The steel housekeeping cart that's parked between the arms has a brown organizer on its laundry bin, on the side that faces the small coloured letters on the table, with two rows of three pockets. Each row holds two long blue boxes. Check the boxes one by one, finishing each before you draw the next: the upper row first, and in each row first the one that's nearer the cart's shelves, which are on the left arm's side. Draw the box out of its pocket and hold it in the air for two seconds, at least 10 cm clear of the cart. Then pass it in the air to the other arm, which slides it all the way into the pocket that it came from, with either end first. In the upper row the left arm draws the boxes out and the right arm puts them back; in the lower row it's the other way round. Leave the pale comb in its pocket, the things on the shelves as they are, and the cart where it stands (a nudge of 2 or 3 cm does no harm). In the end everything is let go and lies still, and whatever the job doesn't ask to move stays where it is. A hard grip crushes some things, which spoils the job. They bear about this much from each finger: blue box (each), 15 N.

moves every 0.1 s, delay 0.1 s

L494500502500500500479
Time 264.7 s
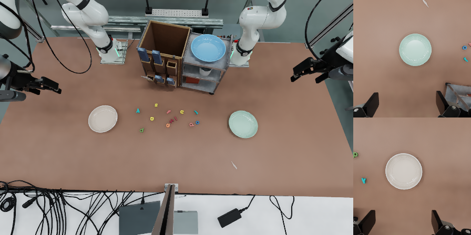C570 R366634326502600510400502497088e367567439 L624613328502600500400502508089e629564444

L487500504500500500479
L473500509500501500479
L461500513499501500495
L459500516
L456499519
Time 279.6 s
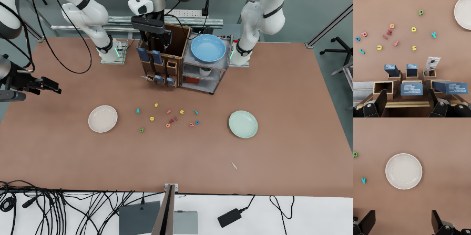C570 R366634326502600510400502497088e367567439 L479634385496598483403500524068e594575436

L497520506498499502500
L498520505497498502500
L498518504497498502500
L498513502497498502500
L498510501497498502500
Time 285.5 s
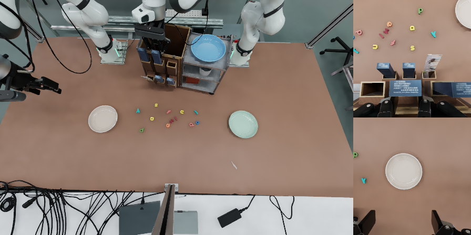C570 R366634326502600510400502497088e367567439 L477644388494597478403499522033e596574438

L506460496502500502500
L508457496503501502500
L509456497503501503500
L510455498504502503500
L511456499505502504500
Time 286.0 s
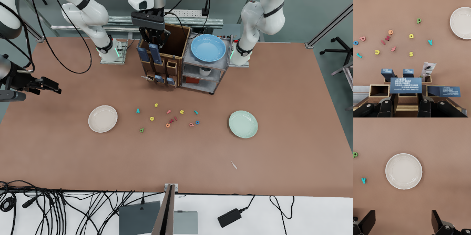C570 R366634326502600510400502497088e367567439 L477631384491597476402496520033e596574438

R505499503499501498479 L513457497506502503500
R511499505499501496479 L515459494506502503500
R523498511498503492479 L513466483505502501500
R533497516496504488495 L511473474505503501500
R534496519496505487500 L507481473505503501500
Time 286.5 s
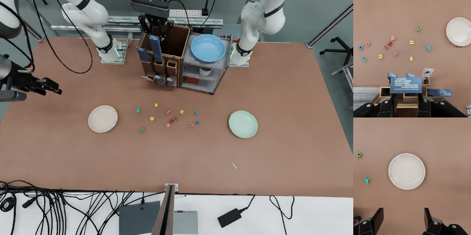C570 R369634327506599509400506497068e367567440 L481616378488596476402493519033e597573438

R538494524495506486500 L499490467506503504500
R541493527494507485500 L493496463506503506500
R542494527494507485500 L490499461506503508500
R545494529494508483500 L489501465507503514500
R547495530494508482500 L487502471507503520500
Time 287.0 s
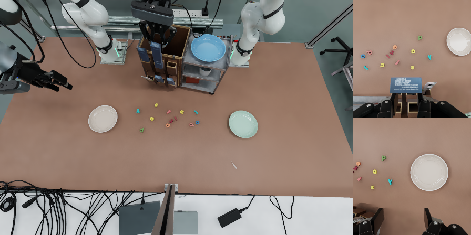C570 R382633332524597503403524502068e367565449 L482612363485596477402489518033e595576432

R540496526495507484500 L492501480506503519500
R540496526494508483500 L498503486505502519500
R543495526494508482500 L502504493505501520500
R535496522495507485500 L505502500504501517500
R537496524494507483500 L510504500504500518500
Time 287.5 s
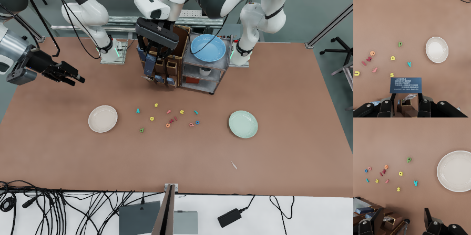C570 R397631338545589495411545507068e367563461 L476613352461591483408464517033e599576429

R540495524493508480500 L510505500504500521500
R531496520494506485500 L510504503502500516500
R530496522494506484500 L513508501502499517500
R534494521493507481500 L511507502503498520500
R538493521492507477500 L510508500503498524500
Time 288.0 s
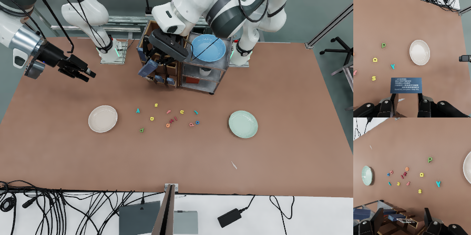C570 R410630343561578486423563511068e367564471 L475615349441580487419443515033e606571432

R538494522491508477500 L513511497503497525500
R536495522491508476500 L514512497502496525500
R534494521491509477500 L514512498502495525500
R531494520491509476500 L514512499502495525500
R529494518491509477500 L514511499502495524500
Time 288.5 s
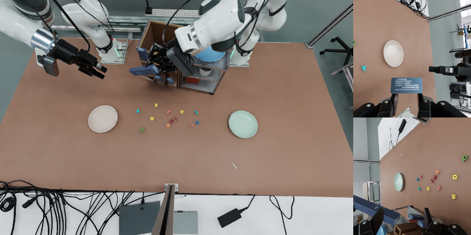C570 R426629347580554473447584511068e365565480 L474618347417555491444418510033e610569435

R526494516491509477500 L515511498502494524500
R523495514492508478500 L514509497502494523500
R515495512494506484500 L513507498501495516500
R511495509495506485500 L511506500501496515500
R510493506494506486500 L510503500502497515500
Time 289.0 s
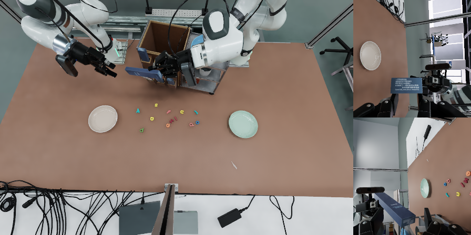C570 R436628350588528462473596508068e361566484 L475622346405530489469405504033e611569435

R510492506494506486500 L509503499502497516500
R508495507495504490500 L509504498501497512500
R507495507496504490500 L508505497501497512500
R508494505495504488500 L507505497501497513500
R509493505495504487500 L507505497501497515500
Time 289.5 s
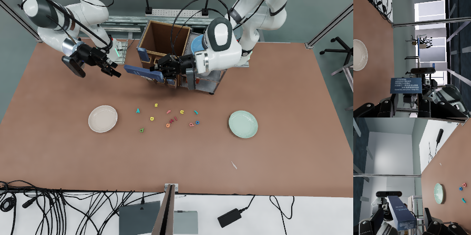C570 R439627350588514455487599505068e360566484 L475623347402515488485401502033e612569434

R507496504496502490500 L507505496501497512500
R505498503497502492500 L508504495501496510500
R505498500497502493500 L508502495501496509500
R504499500497502495500 L508500496500496507500
R504500500498501497500 L508500496500496505500
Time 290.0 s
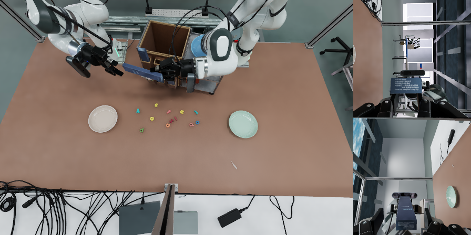C570 R441626351588502452498600501068e360566483 L475625347401503488497400500033e612570431

R503500500 L508500495500496503500
R502499500 L508499495499496503500
R502499500 L508499495499496503500
R502499500 L507500497500497502500
R502500500 L506500499
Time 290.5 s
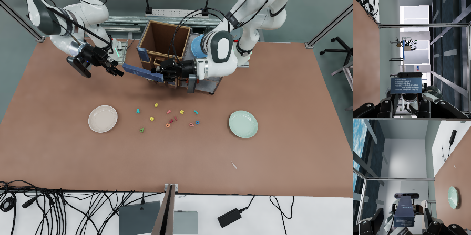C570 R441626351587501451499600501068e360566483 L476625346401500486500400500033e612570430

R502501500 L504499501
L502498502
L501498503
L501498503
L501498502
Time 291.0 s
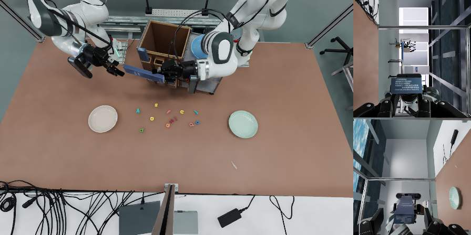C570 R442626351587500451500600500068e359565482 L477625345401499485501400499033e613570430

L501499501
hold
hold
hold
hold
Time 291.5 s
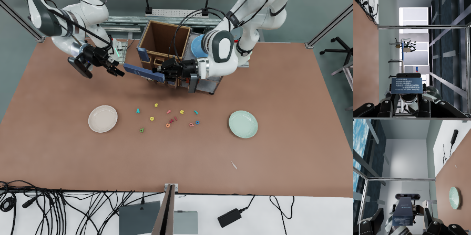C570 R442626351587500451500600500068e360565482 L477625346401500485500400500033e613570431

hold
hold
hold
hold
hold
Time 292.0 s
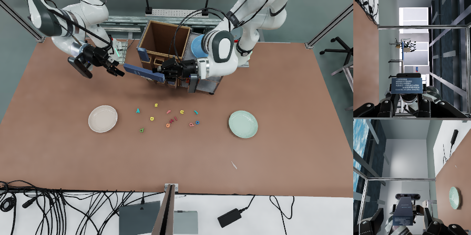C570 R442626351587500451500600500068e360565482 L477625346401500485500400500033e613570431

hold
hold
hold
hold
hold
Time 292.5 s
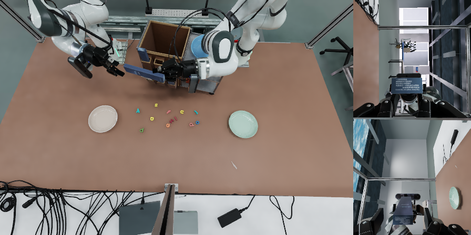C570 R442626351587500451500600500068e360565482 L477625346401500485500400500033e613570431

hold
hold
R503499503500501499500
R507498506500503499500
R516499507500505499500
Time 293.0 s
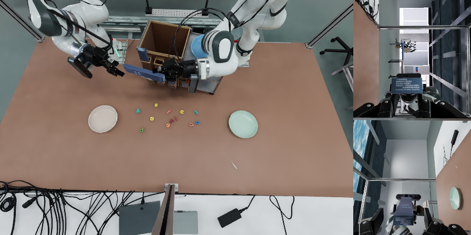C570 R442626351587499451501600500068e360565482 L477625346401500485500400499033e613570431

R522501508500507500500
R523503509500507501500
R519503507500505501500
R514502504500504501500
R509501501500503501500
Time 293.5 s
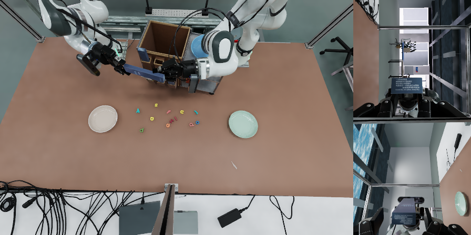C570 R450625352583496444504600499068e361565483 L477625346401500485500400499033e613570431

R509502499501503502500
R509502498501502502500
R510502497
R511502496
R510504495
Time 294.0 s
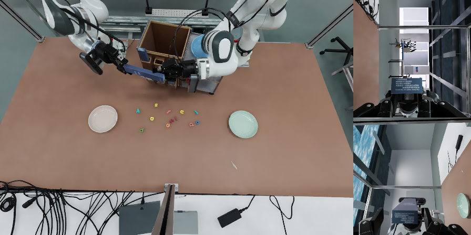C570 R452624352582495442505600499068e361565483 L477625346401500485500400499033e613570431

R508505495501501502480
R506506495501501502480
R505506496501501503480
R505506496501500503494
R505505497
